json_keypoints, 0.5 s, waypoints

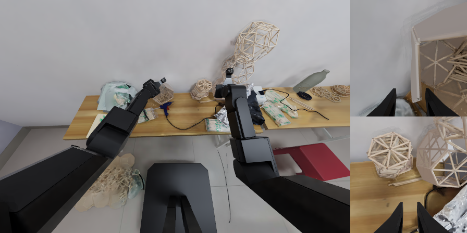R 634 -235 236, 72 -5 -69, -6 -100 1, 16. L 752 177 158, 81 6 -58, -46 -54 -70, 35. Base. Camera 217 24 659, 50 0 -87, 0 -100 0
{"right": {"points": [547.2, -229.0, 318.7, 634.9, -216.7, 235.7, 632.9, -253.2, 236.2]}, "left": {"points": [654.9, 169.8, 227.9, 739.6, 162.3, 139.0, 765.0, 191.6, 177.4]}, "base": [0.0, 0.0, 0.000]}

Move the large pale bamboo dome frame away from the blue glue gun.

{"right": {"points": [547.3, -228.8, 318.8, 635.1, -216.5, 235.9, 633.1, -253.2, 236.5]}, "left": {"points": [662.2, 170.4, 221.8, 748.6, 165.8, 135.3, 770.5, 190.9, 168.8]}}
